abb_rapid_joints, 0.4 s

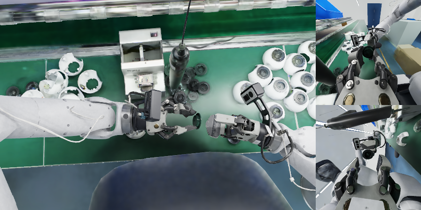R joints -100 -18 69 -114 68 -27 47, 292 -139 171, 30 94 17, -10 21 -97, 54. L joints 162 71 -123 -102 16 -8 62, 295 -84 185, -9 -99 7, -100 10 1, 26. Camera 185 10 904, 21 -1 -98, -7 -100 0
T_ROB_R: MoveAbsJ [-99.9,-17.7,68.8,-113.6,68.3,-27.1,46.7], vmax, fine, tool0;
T_ROB_R: g_MoveTo 54.3;
T_ROB_L: MoveAbsJ [162.1,70.6,-123.0,-102.3,16.2,-8.4,61.5], vmax, fine, tool0;
T_ROB_L: g_MoveTo 25.6;

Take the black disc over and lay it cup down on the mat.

T_ROB_R: MoveAbsJ [-99.6,-20.2,67.8,-113.5,68.6,-27.2,46.6], vmax, fine, tool0;
T_ROB_R: g_MoveTo 55.1;
T_ROB_L: MoveAbsJ [162.7,72.9,-121.8,-100.7,15.4,-7.5,65.0], vmax, fine, tool0;
T_ROB_L: g_MoveTo 15.2;
